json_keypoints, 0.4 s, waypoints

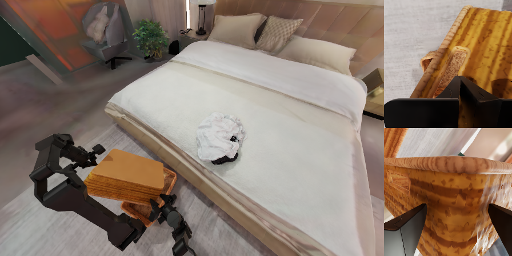R 134 294 374, 0 99 -15, -62 12 78, 66. L 59 668 507, -2 -8 -100, 100 -3 -2, 0. Camera 238 92 1154, 45 34 -82, 59 -81 -1
{"right": {"points": [133.8, 175.7, 392.6, 159.9, 289.2, 340.9, 107.1, 299.4, 407.6]}, "left": {"points": [60.9, 678.0, 626.6, 68.6, 667.9, 506.9, 48.6, 668.5, 507.2]}}

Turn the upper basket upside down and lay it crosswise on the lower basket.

{"right": {"points": [126.6, 179.8, 395.1, 156.4, 294.9, 351.0, 96.8, 302.5, 406.1]}, "left": {"points": [60.6, 678.8, 611.5, 68.9, 662.8, 492.4, 48.9, 662.9, 492.7]}}
